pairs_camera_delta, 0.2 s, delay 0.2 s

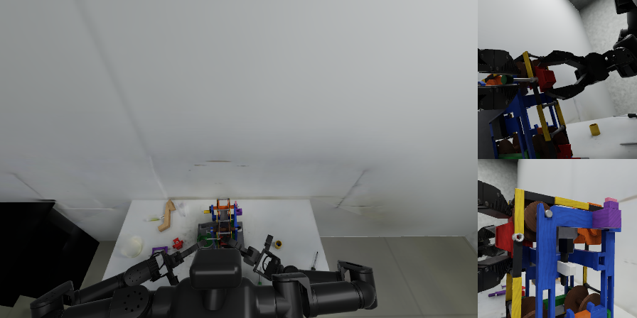R -73 397 978, -89 -36 29, -2 66 75, 60. L -168 402 977, 86 -46 23, -4 38 92, 15. Camera 1232, 2 -67 -74

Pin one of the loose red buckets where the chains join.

R: position x=+0 y=+0 z=+0 grip=-40 | L: position x=+9 y=+0 z=+1 rotation rx=+0.1 ry=+0.0 rz=-0.1 grip=-15
